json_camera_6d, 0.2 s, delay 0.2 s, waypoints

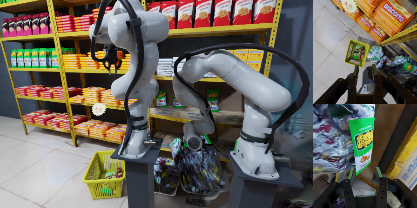R 322 290 1134, 33 20 92, -17 -95 27, 56. L -314 -229 1051, -10 83 55, 91 -16 39, 38. Camera 1032, -1 -96 -29
{"right": {"position": [0.322, 0.290, 1.134], "rotation": [-0.929, 0.248, 0.273, -0.174, -0.948, 0.267], "gripper": 0.056}, "left": {"position": [-0.314, -0.229, 1.051], "rotation": [-0.411, -0.539, 0.736, 0.907, -0.156, 0.392], "gripper": 0.038}}

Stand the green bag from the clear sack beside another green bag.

{"right": {"position": [0.325, 0.302, 1.140], "rotation": [-0.932, 0.257, 0.255, -0.189, -0.946, 0.265], "gripper": 0.056}, "left": {"position": [-0.314, -0.229, 1.051], "rotation": [-0.413, -0.541, 0.733, 0.905, -0.152, 0.398], "gripper": 0.038}}
